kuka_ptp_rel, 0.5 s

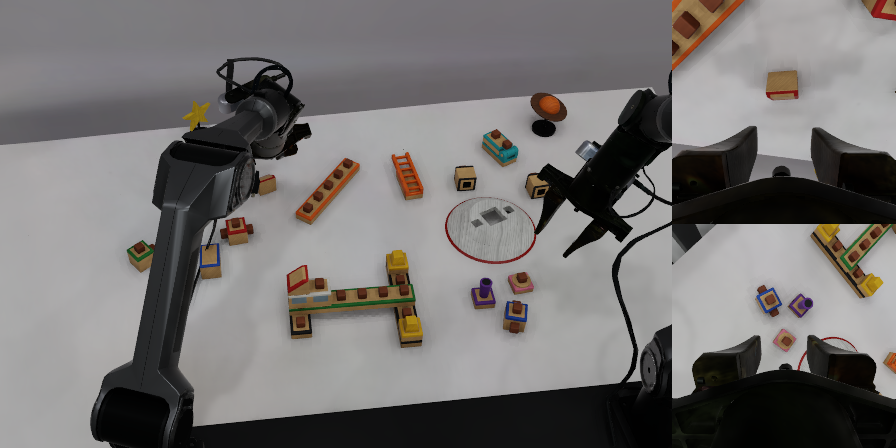R joints -9 100 -54 29 57 20, 279 -250 149, -4 39 -92, 70 66 25, 44. L joints -23 143 -113 29 42 -54, 561 158 92, 50 10 -86, -24 97 -3, 43. Camera -489 151 1047, 68 -7 -73, -11 -99 0

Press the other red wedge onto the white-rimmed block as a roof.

R: GRIP(43.9)
L: PTP_REL {A1 -0.41, A2 3.79, A3 -2.94, A4 1.38, A5 1.31, A6 -3.45}
L: GRIP(44.1)
